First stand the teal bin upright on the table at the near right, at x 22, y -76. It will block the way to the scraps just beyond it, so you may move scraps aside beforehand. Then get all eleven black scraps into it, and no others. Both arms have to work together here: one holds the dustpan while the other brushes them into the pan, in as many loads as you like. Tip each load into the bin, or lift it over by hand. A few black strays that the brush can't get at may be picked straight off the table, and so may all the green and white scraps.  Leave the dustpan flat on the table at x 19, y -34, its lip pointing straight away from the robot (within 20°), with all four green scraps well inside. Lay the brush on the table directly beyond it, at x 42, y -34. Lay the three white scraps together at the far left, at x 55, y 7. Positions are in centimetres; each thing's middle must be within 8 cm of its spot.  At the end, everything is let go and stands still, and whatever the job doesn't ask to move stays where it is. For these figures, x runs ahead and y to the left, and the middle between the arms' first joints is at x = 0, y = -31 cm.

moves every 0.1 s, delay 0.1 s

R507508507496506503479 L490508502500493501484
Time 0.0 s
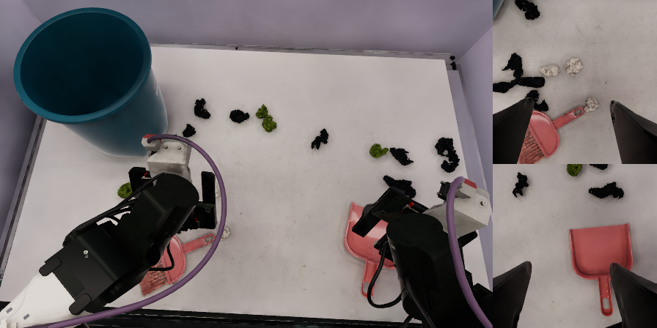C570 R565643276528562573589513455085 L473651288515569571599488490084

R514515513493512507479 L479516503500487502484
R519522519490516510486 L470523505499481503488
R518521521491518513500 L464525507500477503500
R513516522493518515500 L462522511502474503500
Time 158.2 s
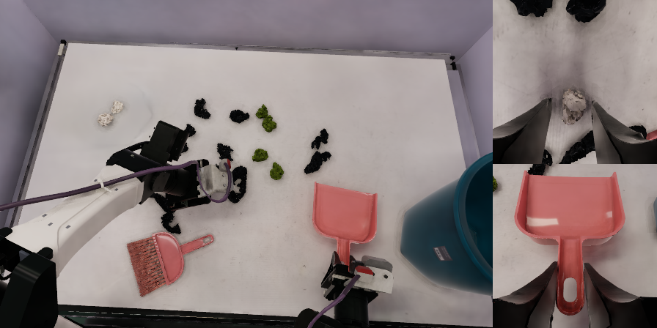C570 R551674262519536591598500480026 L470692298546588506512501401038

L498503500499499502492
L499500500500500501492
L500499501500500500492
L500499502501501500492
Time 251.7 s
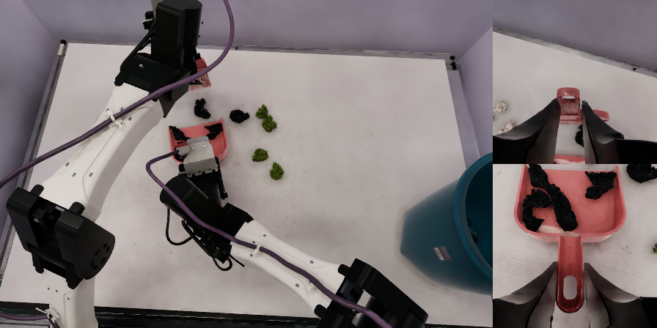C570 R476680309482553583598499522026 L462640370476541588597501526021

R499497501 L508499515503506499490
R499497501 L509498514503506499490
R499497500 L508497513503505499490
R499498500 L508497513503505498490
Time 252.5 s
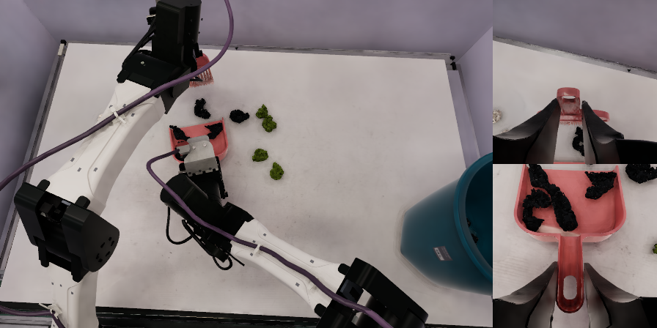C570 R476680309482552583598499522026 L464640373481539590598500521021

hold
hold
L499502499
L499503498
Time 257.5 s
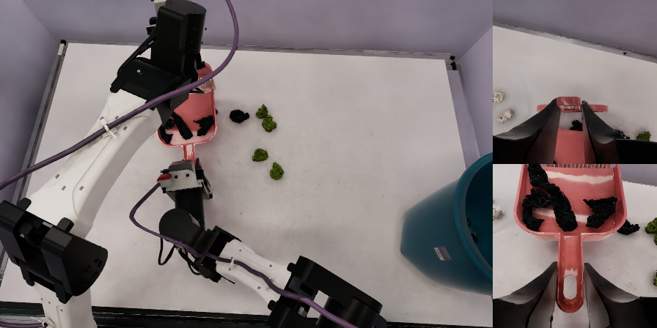C570 R469672313488506599599493512026 L466638363482545588598500520021

R491466501509501509490
R490463501507500510490
R490466501506500509490
R490468501506500508490
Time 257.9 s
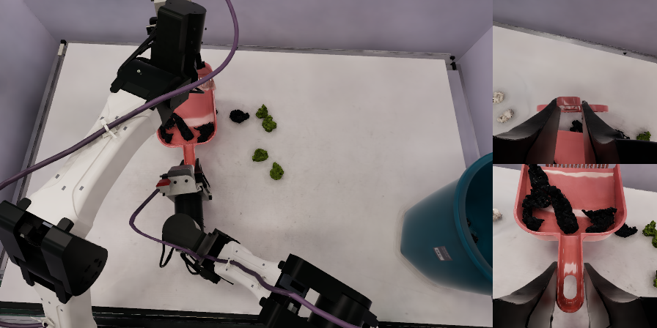C570 R468671313490502599599494510026 L466638363482545588598500520021

R491472500505499507490
R494481499503499505490
R498490498
R499494500
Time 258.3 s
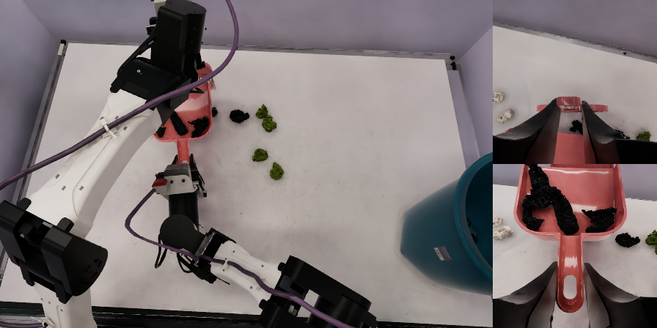C570 R466666313489497599599499511026 L466638363482545588598500520021

R500494500
R500494500
R500494500
R500494500
R500495500
R500496500
hold
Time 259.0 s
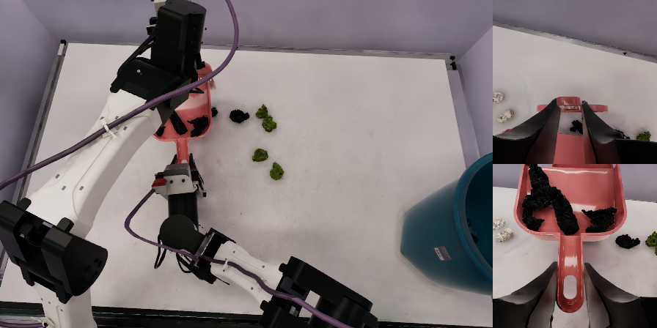C570 R466664313489496599599500511026 L466638363482545588598500520021

hold
R500504500
R500504500
R500504500
R500504500
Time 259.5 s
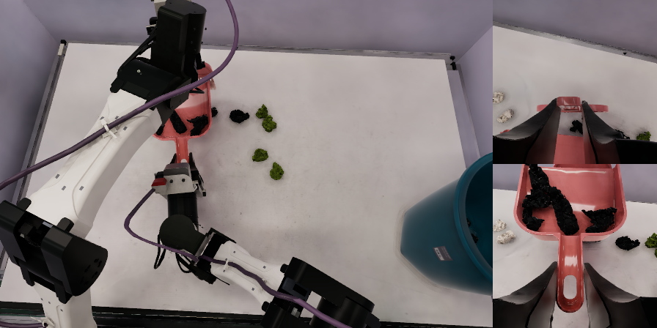C570 R466663313489496599599500511026 L466638363482545588598500520021

R500503500
R500503500
R500502500
hold
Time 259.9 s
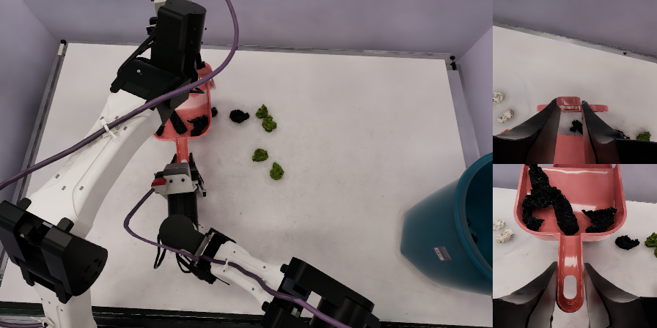C570 R466664313489497599599499511026 L466638363482545588598499520021

hold
R509490497 L503501503500504500490
R518479493500501500490 L507501506499509500490
R524471491 L510502508499512500490
R532469488500502501490 L512503511498516500490
R536475487 L512504514498519501490
R541487486498503499490 L514506517497522501490
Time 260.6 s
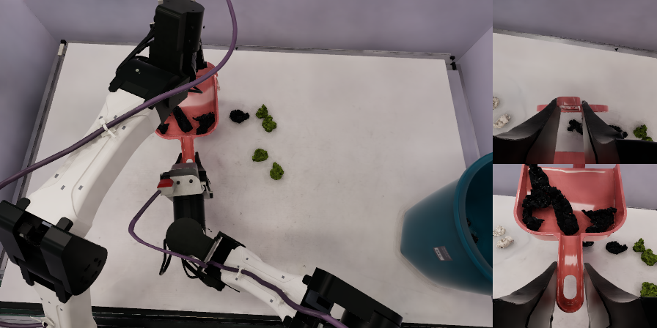C570 R473653309489496599599501511026 L469637364493546589600499508021

R542494487498504498490 L516508516497523501490
R542494487498504498490 L514509512497518501490
R544493486498504499490 L510509505497513501490
R545492486498504499490 L506508501497508501490
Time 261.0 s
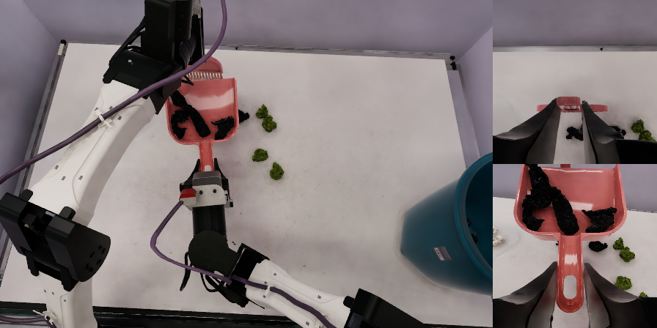C570 R484648304490497599600499510026 L473638368507547588600499492021

R544491486498505499490 L503506500498505501490
R544492488498505499490 L501506500498503501490
R544495488498505498490 L500505500498502501490
R546498488497505497490 L499505501
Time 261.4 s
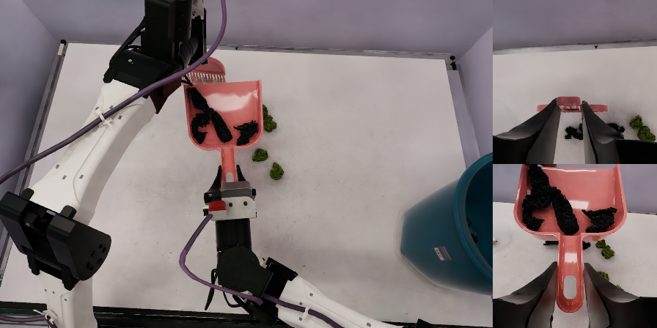C570 R495641298492496600600501508026 L474638368510547588599499489021

R546499489497505497490 L499505501
R546499489497506497490 L498505500
R546500489497506497490 L499504499
R545502489496505496490
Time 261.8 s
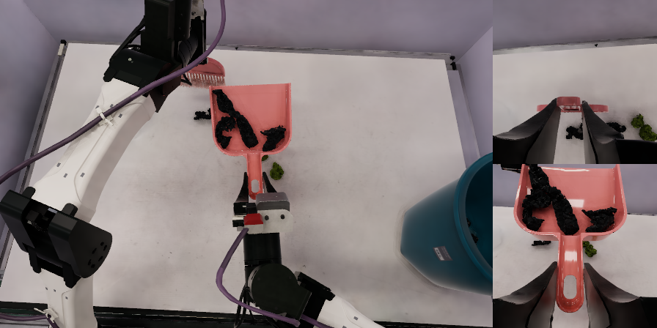C570 R507634293495496600600503505026 L473639369511548587599500488021

R546503489496505495490
R545503489496505495490
R544504489495505494490
R543506489495505494490
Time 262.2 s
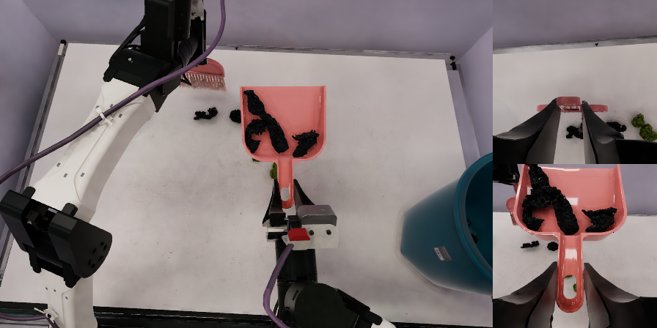C570 R520628287497495600600505503026 L473639368511549587599500488021

R543508489494505493490
R542510489494505492490
R541511489494505492490
R541512489494505491490
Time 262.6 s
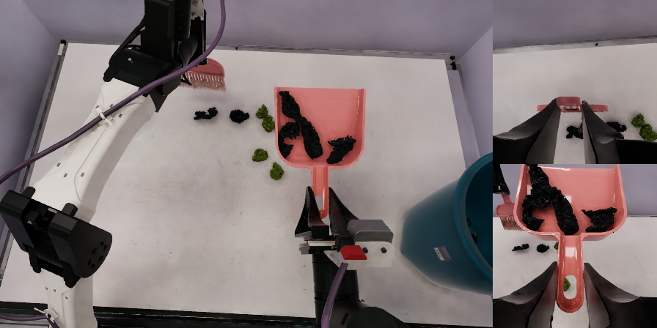C570 R532621282500495600600506501026 L473639368511549587599500488021

R540513489493505491490
R539512489493505491490
R538511490493504491490
R536509490493504491490
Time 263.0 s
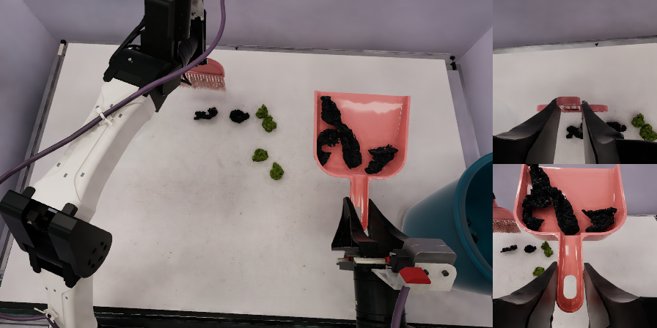C570 R545617277504496600600506497026 L473639368511549587599500488021

R535506490493504491490
R533501490493503492490
R532496490494502493490
R533494490494502494490
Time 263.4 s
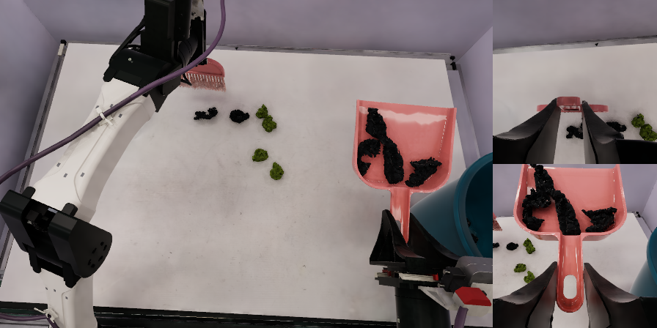C570 R559614271509497600600504491026 L473639368511549587599500488021

R532495489493502494490
R530498489491504495490
R529501489489505496490
R530504488486508498490
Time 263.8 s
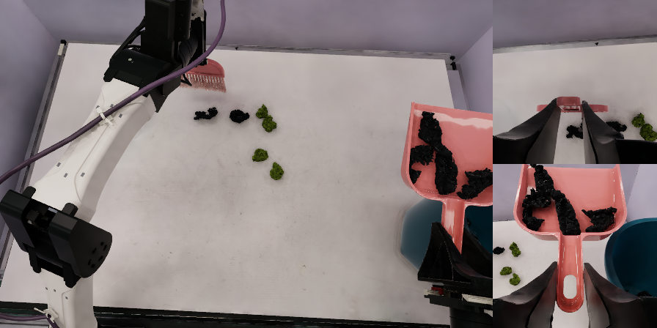C570 R571608266515499599599504486026 L473640368511549587599500488021

R532505487484511499490
R533506486482513500490
R532508487481514501490
R531512489479515501490
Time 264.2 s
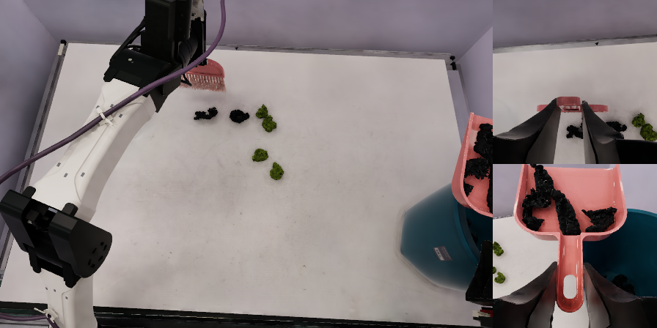C570 R585603258529508595595506470026 L473640368510549587599500488021

R529513490479514502490
R527512492479511503490
R524509493480509505490
R515505499479502506490
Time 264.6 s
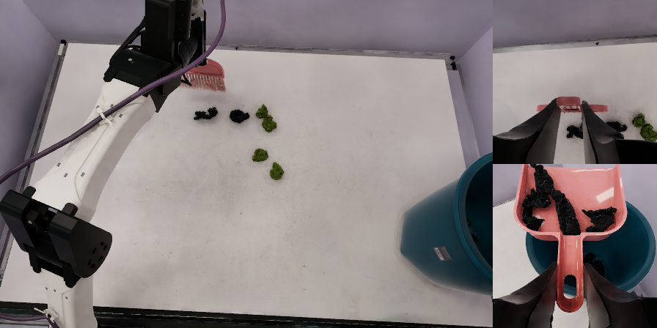C570 R599603248555522581582504443026 L473640368510549587599500488021

R505503507479495508490
R497502513478489510490
R497503512478490512490
R497503509478492513490
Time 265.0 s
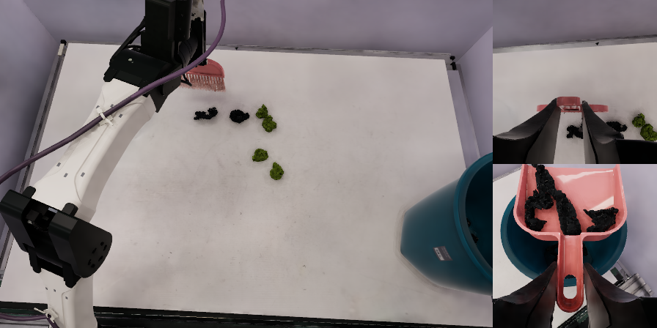C570 R601600247553539575581501442026 L473640368510549587599500488021

R498504505478495513490
R500512504477497513490
R501520504477498513490
R503532506477498513490
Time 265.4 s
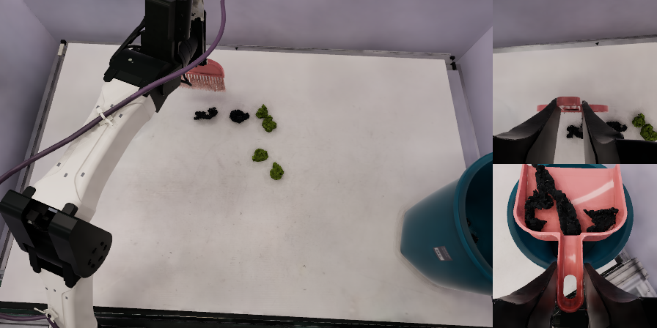C570 R600599248546557569583501444026 L473640368510549587599500488021

R504536508479498512490
R505532509483498510490
R506528510486498507490
R507527511488499506490
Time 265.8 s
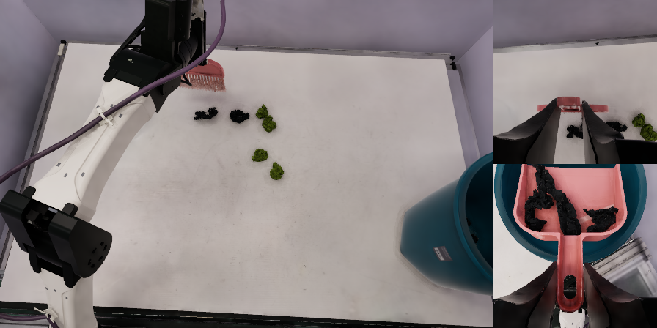C570 R600605248539570560583501444026 L473640368510549587599500488021

R507526512488499506490
R507524512489499505490
R508522513490499505490
R508522511491499505490
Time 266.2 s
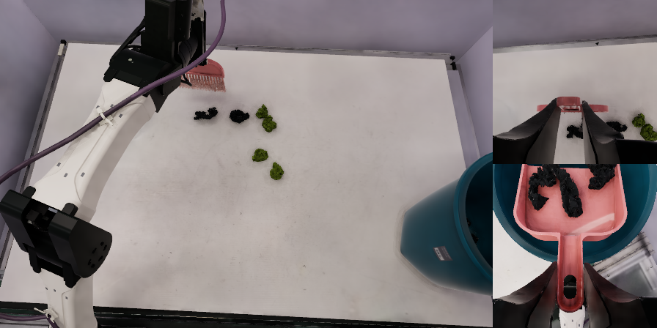C570 R600609249536575556584501445026 L473640368510549587599500488021

R508522511491500504490
R508521511491500504490
R507517510493500503490
R508514510494500503490
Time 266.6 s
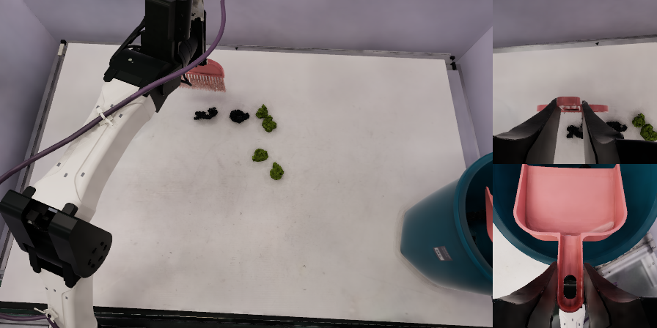C570 R601612250534578553584501445026 L473640368510549587599500488021

R507513509494500502490
R507512509495500502490
R507512509495500502490
R507512509495500502490
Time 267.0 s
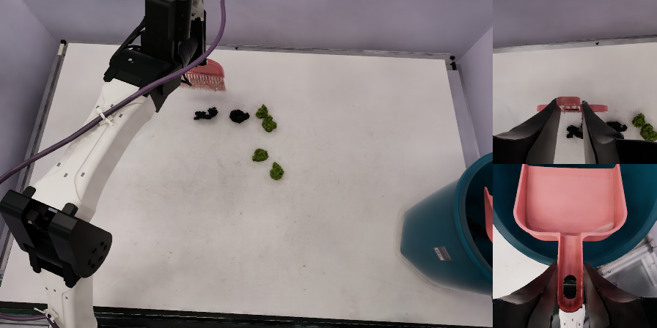C570 R601613250533579552584501445026 L473640368510549587599500488021

R507510508496500502490
R505506506
R504502504
R502499501
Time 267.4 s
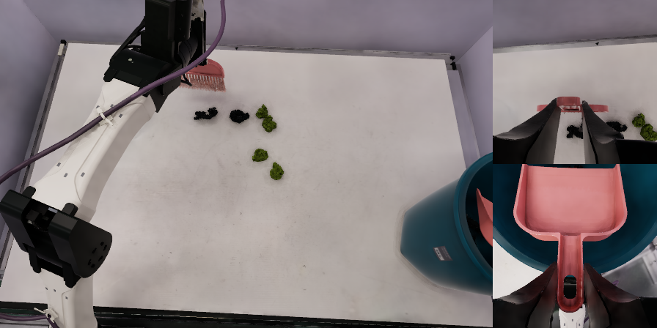C570 R603617253530582548584501445026 L473640368510549587599500488021

R501496499
R500497498
R499498498
R499498498
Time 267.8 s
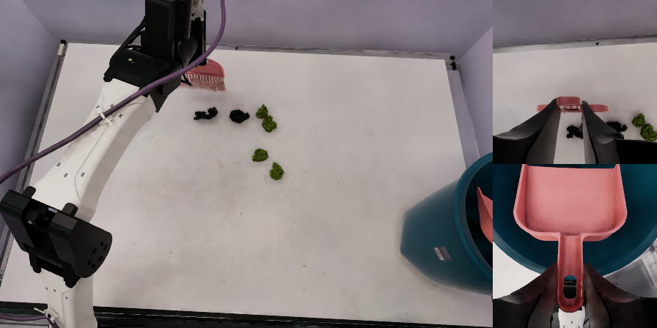C570 R603616253531581549584501445026 L473640368510549587599500488021

hold
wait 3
R497483495506500496490
R494465490513500492490
R493455488520500488490
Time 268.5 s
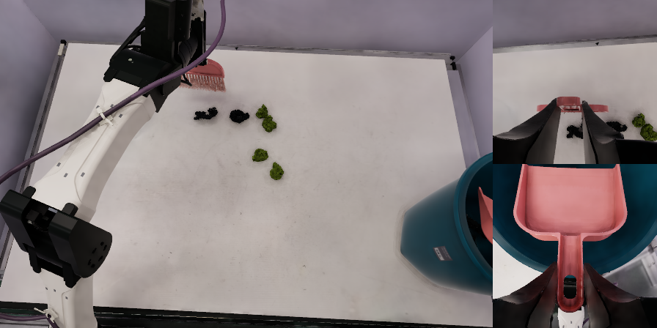C570 R602614252533579551584501446026 L473640368510549587599500488021

R492452487524500486490
R495467492524500486490
R500479501524500486490
R502493512522498487490
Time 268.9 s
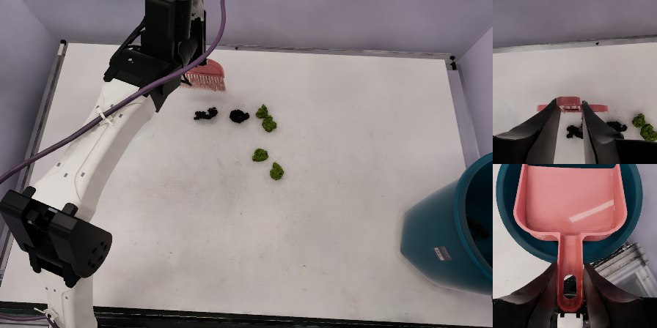C570 R599602246545558567583500444026 L473640368510549587599500488021

R501498518521497488490
R495497525518495489490
R488494528517495490490
R481492529514497493490
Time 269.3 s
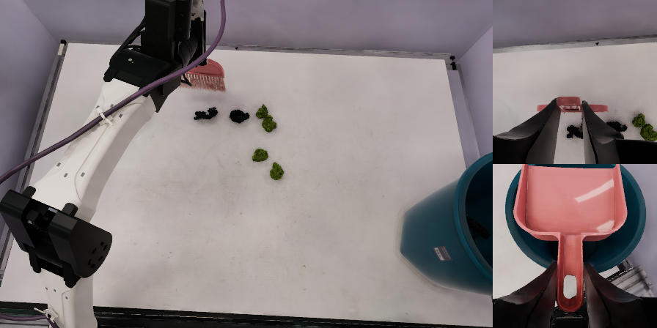C570 R595606250541544580590497456026 L473640368510549587599500488021

R483493526511503495490
R486495524508508496490
R487499524506511497490
R484503526504509496490
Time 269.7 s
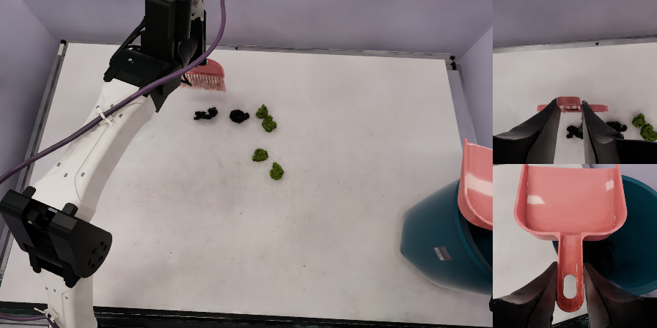C570 R584606258532536587594494468026 L473640368510549587599500488021

R479505526503507496490
R475505526503503496490
R472504526504501497490
R470505526504500497490
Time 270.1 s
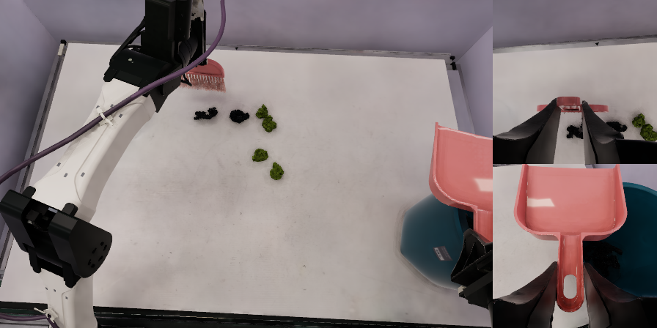C570 R576608266532536588595489470026 L473640368510549587599500488021

R467505525504498497490
R466507524503498498490
R466510523502498499490
R466514520502499500490
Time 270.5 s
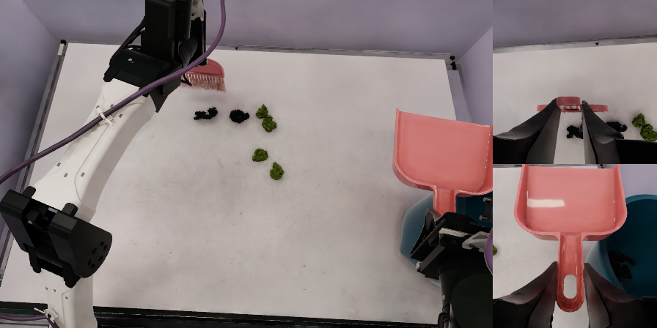C570 R565611274527535590596486476026 L473640368510549587599500488021

R466518518502500502490
R466522516502501503490
R467521515502502505490
R467522516502502506490
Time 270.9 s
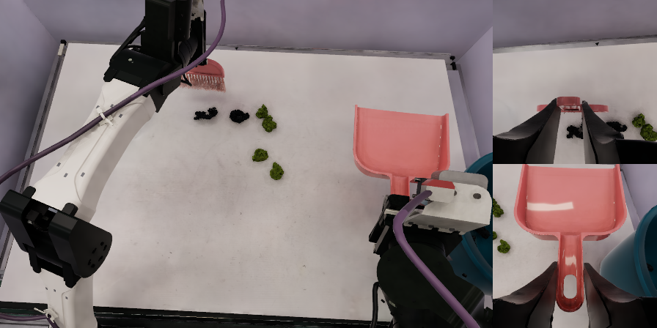C570 R554618280523537590597486481026 L473640368510549587599500488021

R466523515501502506490
R466524515501502506490
R464524514501501506490
R464525514501501506490
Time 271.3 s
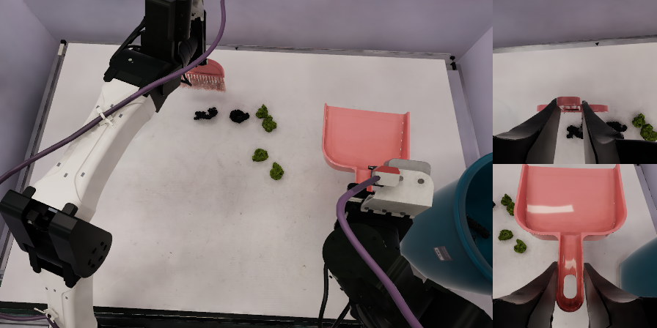C570 R544625285521539590598490482026 L473640368510549587599500488021

R464525513501501506490
R463526513501500507490
R463526513500500507490
R462527513500500507490
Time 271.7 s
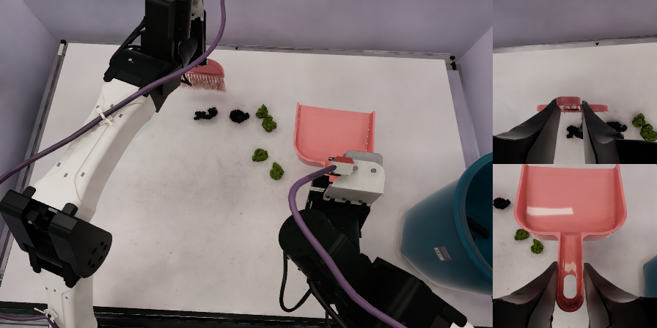C570 R534632289518540590598493483026 L473640368510549587599500488021

R460527513500499507490
R459526512500498507490
R458524512500498508490
R458522512500498508490
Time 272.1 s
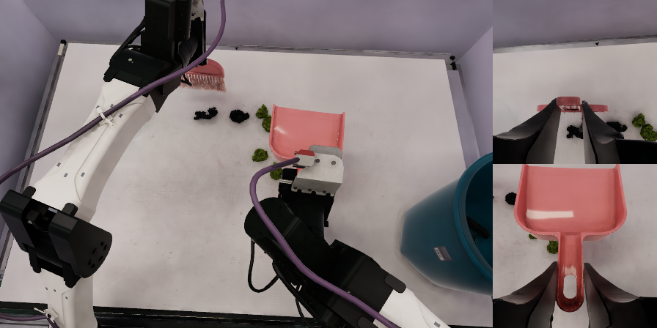C570 R524642294515543589599496485026 L473640368510549587599500488021

R457521513500498509490
R456518513500498509490
R455515514501498510490
R454513514501498510490
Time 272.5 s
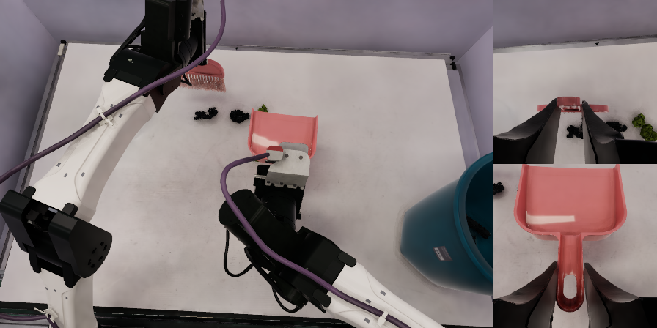C570 R514651298512546588599498487026 L473640368510549587599500488021

R454515513501498510490
R453514511501498509490
R452514509501499508490
R451513507501499506490
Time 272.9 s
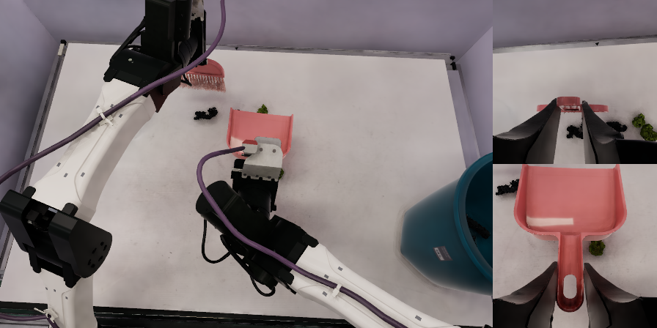C570 R503658303508547588599503490026 L473640368510549587599500488021

R450512505501500504490
R452512502
R454513501500502501490
R459514499500503498490
